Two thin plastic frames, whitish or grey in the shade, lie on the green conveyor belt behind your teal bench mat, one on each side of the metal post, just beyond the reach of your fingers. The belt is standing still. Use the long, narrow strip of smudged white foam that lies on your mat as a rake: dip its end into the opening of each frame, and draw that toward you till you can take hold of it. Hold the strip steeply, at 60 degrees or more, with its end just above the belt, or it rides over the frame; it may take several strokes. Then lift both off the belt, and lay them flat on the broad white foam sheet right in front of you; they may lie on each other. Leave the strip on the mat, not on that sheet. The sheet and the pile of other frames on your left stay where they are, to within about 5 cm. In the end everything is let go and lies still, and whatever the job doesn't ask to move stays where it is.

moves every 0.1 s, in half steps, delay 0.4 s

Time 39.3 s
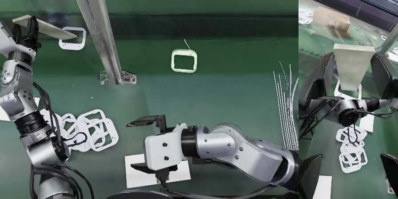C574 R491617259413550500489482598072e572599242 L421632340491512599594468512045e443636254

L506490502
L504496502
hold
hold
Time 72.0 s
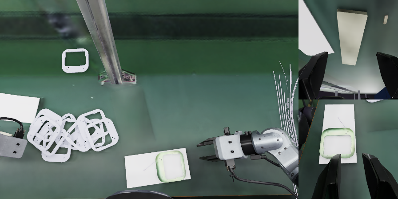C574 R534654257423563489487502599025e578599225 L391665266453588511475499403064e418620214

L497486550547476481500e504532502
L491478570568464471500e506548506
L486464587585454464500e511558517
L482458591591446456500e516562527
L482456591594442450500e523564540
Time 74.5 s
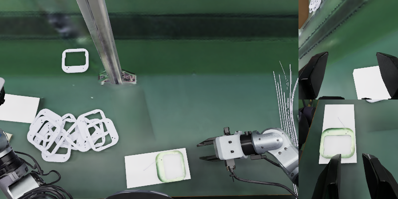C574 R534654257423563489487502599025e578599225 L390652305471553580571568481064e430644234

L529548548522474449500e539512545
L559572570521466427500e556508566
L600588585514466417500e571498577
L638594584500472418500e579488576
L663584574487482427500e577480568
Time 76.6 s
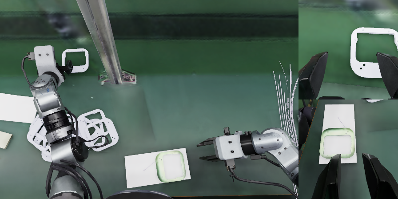C574 R534654257423563489487502599025e578599225 L430674329493564576600500509064e453641255

L500508502498500500471
L500512502498500500483
L498510504
L498508504
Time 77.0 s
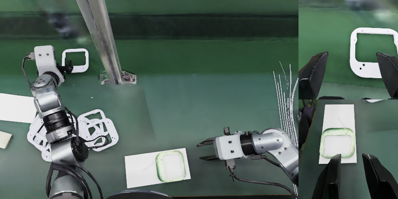C574 R534654257423563489487502599025e578599225 L430674329493564576600500509051e453641255

L496508504
L496508502
L498508502500500500500
L496508502
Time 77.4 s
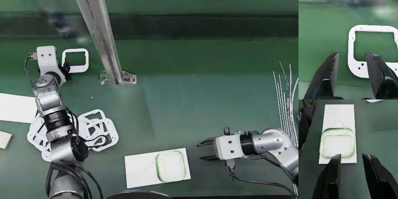C574 R534654257423563489487502599025e578599225 L431676329494565575600500508035e453641255

L498512500
L496510502
L496508502
L496510500
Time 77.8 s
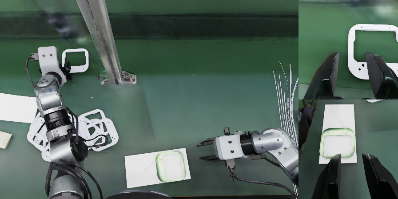C574 R534654257423563489487502599025e578599225 L431677330494566575600500508035e453641255

L496506502
L496508502
L496512500
L496514498
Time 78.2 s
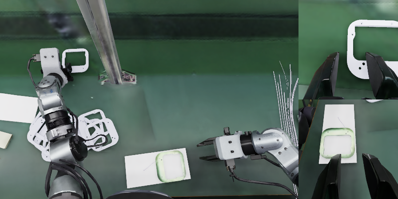C574 R534654257423563489487502599025e578599225 L431680330494566575600500507035e452641256

L500500500500500500500
L500500500
hold
hold
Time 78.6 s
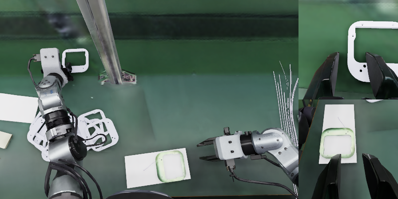C574 R534654257423563489487502599025e578599225 L431680331494564576600501507035e452640256

hold
hold
L498502500500500500466
L498504500500500500466
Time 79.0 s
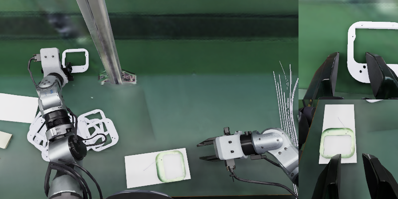C574 R534654257423563489487502599025e578599225 L431680331494565576600500507035e452640256

L496504498500498500481
L500504498500500500494
L500502498500500500494
L500502498500500500494
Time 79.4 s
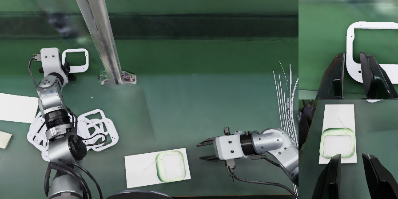C574 R534654257423563489487502599025e578599225 L431680331495564576600500507014e452640256

hold
hold
L500490502
L500474504
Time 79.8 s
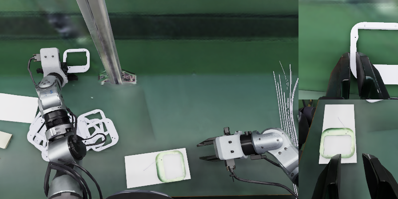C574 R534654257423563489487502599025e578599225 L431680331495564577600500507008e452640256

L500434496
L497398488
L499418490
L499464492
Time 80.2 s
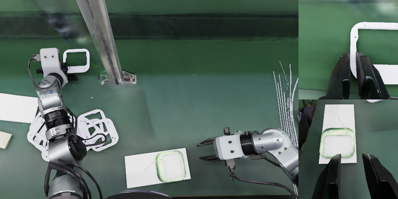C574 R534654257423563489487502599025e578599225 L431680331495565576600500507008e452640256

L500488500
L500492502
L498494502
L500492504
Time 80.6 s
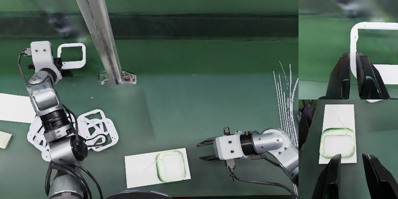C574 R534654257423563489487502599025e578599225 L431668329495565576600499508008e453640256

L500494502
L500494502
L500496502
hold
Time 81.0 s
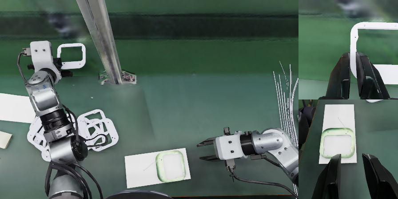C574 R534654257423563489487502599025e578599225 L431667329495565576600499508008e453640256

hold
hold
hold
L494498500e498502498
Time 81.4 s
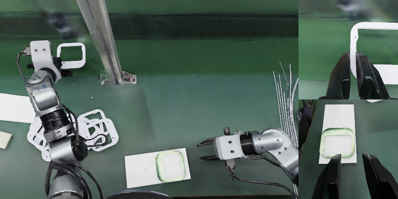C574 R534654257423563489487502599025e578599225 L431667329495564577600500507007e452640256

L484494495506502500494e489510491
L471488488514504503494e478522476
L461476481524510506494e465532461
L466458476532518508494e457534451
L476442468535528512494e450534440
L497432460535540516494e447530430
L526428450533552522494e445522422
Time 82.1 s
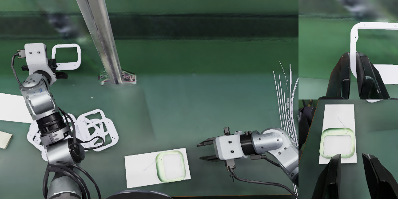C574 R534654257423563489487502599025e578599225 L426666327493561579600502507007e450642253

L558434440526564526494e446514416
L591446428520572525494e450504416
L612460418510578523494e456494419
L625478408503578520494e461486427
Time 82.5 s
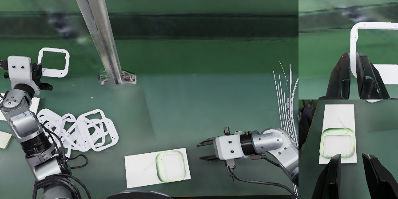C574 R534654257423563489487502599025e578599225 L420659320502546589599512491007e441648242

L619490404497574516494e466480435
L607500407493566510494e474480446
L582502422494552506494e481482461
L550502445494532502494e490488473
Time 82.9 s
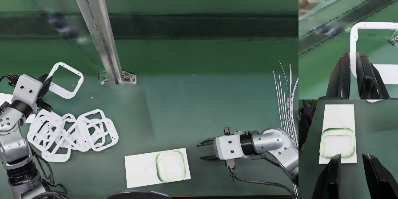C574 R534654257423563489487502599025e578599225 L435652306534543584582530452007e432648227

L520498473498514500494e495494486
L503496490
L494500496
L492500495
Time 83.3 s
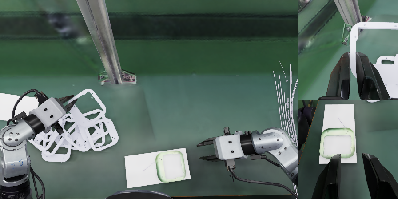C574 R534654257423563489487502599025e578599225 L453652292559549564556533424007e427645219

L490500495
L490500497
L490496499
L494498500
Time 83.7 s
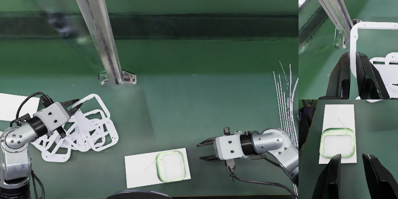C574 R534654257423563489487502599025e578599225 L455652290562550561552533421007e427645218

L494500500
hold
hold
L506504498498502500494e500500502
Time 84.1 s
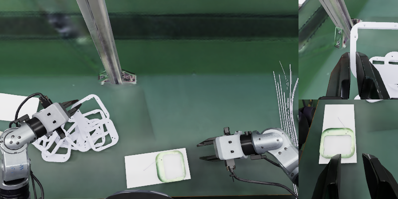C574 R534654257423563489487502599025e578599225 L455652289562549561552532421007e427645217

L528512494494508500494e500498506
L559524484490518501494e499498510
L592534470486528501494e499498514
L612544454482536501494e499496518
L621552436476542502494e501496520
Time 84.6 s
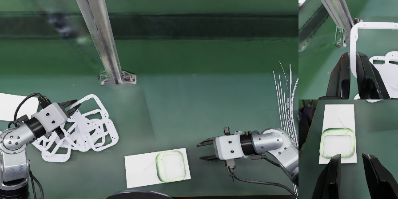C574 R534654257423563489487502599025e578599225 L455652289562550561553532421007e427644218

L620556418474544502494e500496522
L613558402472544504494e501496518
L598556389470542504494e501496516
L582548387472538504494e501496516
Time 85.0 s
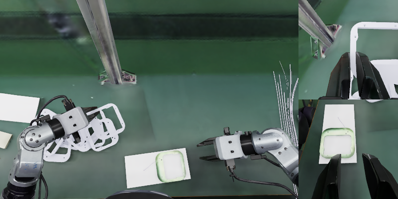C574 R534654257423563489487502599025e578599225 L469658284570555546539525411007e426644220

L561540396474534504494e501496512
L544530413480528503494e501498510
L528520440486518503494e502498506
L516510467492510501494e502500504
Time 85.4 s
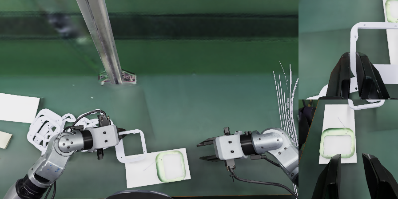C574 R534654257423563489487502599025e578599225 L487667268576562518515511402007e426643223

L509502485
L505502492
L504500494
L504500494
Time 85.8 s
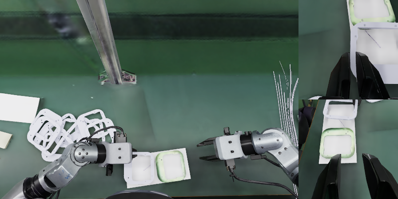C574 R534654257423563489487502599025e578599225 L494671255576565501501500400007e426642225

L504500494
L504498496
L504498496
hold
hold
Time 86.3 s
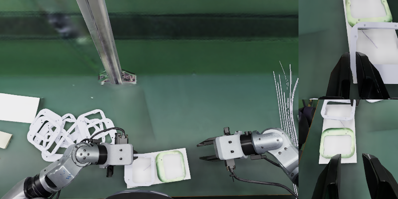C574 R534654257423563489487502599025e578599225 L494672254576565499500499400007e426642225

hold
hold
L500504502
L500508502
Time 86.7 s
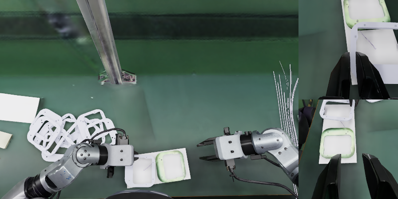C574 R534654257423563489487502599025e578599225 L495672254576565498499499400007e426642225

L500512504
L498514506
L498514506
L498514506
L498514506502500500494
L496512504
L496512504
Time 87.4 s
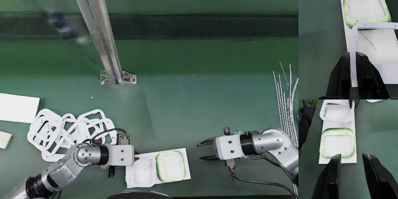C574 R534654257423563489487502599025e578599225 L495673254577564498498499400007e427643225

L498512502
L498514504
L498514502
L496514502
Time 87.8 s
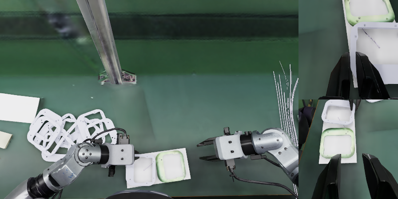C574 R534654257423563489487502599025e578599225 L495675254577564499499499400007e427643224

L498514502
L498514502
L498514502
L496514502
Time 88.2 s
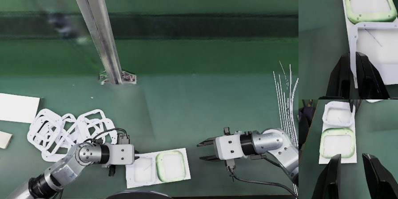C574 R534654257423563489487502599025e578599225 L495677255577564498498499400007e427644224

L500500500
L500500500500500500494
hold
hold
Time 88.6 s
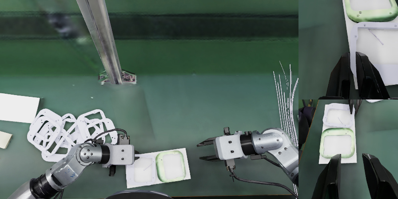C574 R534654257423563489487502599025e578599225 L495678255577563498498500400007e427644224

hold
hold
L498502502500500500520
L498500502500500500520
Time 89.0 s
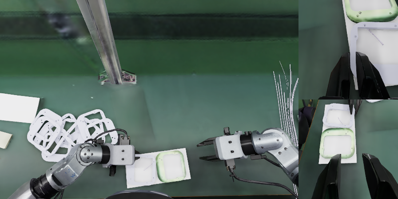C574 R534654257423563489487502599025e578599225 L495678255577563498498500400007e427644224

L498498500500500500514
hold
L498486500
L500474500
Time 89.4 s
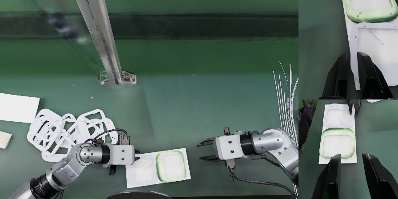C574 R534654257423563489487502599025e578599225 L495678255577563498498500400018e427644224

L491454511
L482444525
L474438532
L474436532
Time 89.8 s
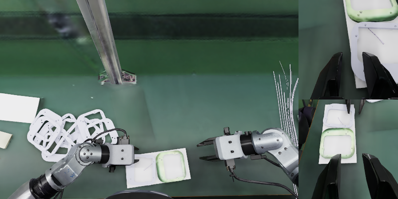C574 R534654257423563489487502599025e578599225 L495677255577564499498500400026e427644224

L482458523
L491480511
L498494504
L500496504
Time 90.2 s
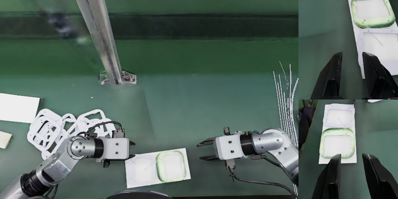C574 R534654257423563489487502599025e578599225 L492668259577564498497501400026e426640227

L500496504
L500496504
hold
hold
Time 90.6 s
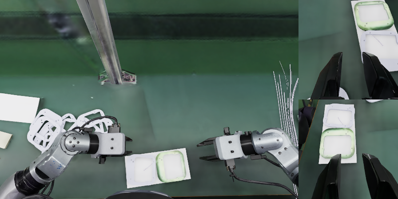C574 R534654257423563489487502599025e578599225 L490665261577563498497500400026e425638228

hold
hold
hold
hold
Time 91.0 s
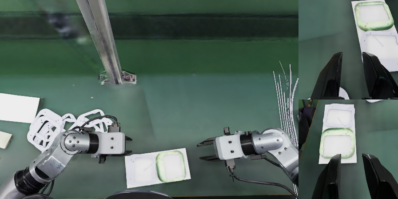C574 R534654257423563489487502599025e578599225 L490664261577563498498500400026e425638228

hold
hold
hold
hold
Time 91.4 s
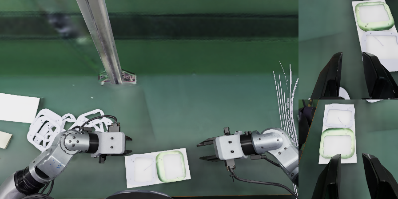C574 R534654257423563489487502599025e578599225 L490664261577563498498500400026e425638228

hold
hold
hold
hold
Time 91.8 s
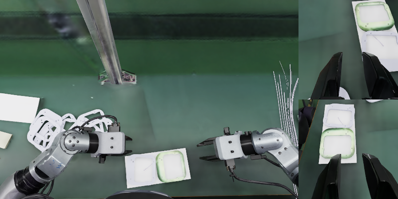C574 R534654257423563489487502599025e578599225 L490664261577563498498500400026e425638228

hold
hold
hold
hold
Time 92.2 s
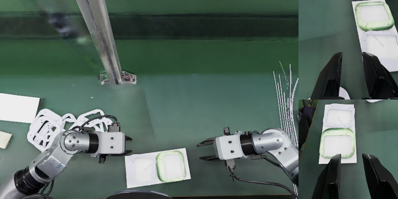C574 R534654257423563489487502599025e578599225 L490664261577563498498500400026e425638228

done
